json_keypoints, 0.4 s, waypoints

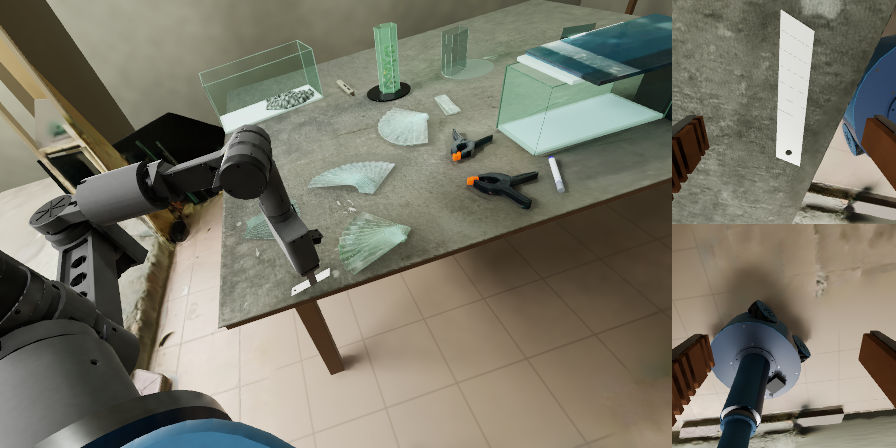R 272 -486 269, -1 0 -100, -67 -74 0, 68. L 380 437 47, 0 1 -100, -33 -94 -1, 68. Base. Head 42 48. Camera 176 37 545, 46 58 -68, 64 -74 -20
{"right": {"points": [272.6, -486.3, 389.1, 301.3, -453.6, 269.0, 242.6, -519.1, 269.3]}, "left": {"points": [379.3, 435.9, 166.8, 365.3, 395.2, 46.4, 394.4, 478.2, 47.1]}, "base": [0.0, 0.0, 0.000], "head": [0.732, 0.837]}

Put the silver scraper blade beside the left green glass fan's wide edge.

{"right": {"points": [272.8, -486.1, 389.0, 301.5, -453.6, 268.8, 242.7, -519.0, 269.2]}, "left": {"points": [377.0, 433.2, 166.2, 361.4, 393.4, 45.8, 393.3, 474.7, 46.5]}, "base": [-0.2, 0.0, 0.000], "head": [0.730, 0.838]}
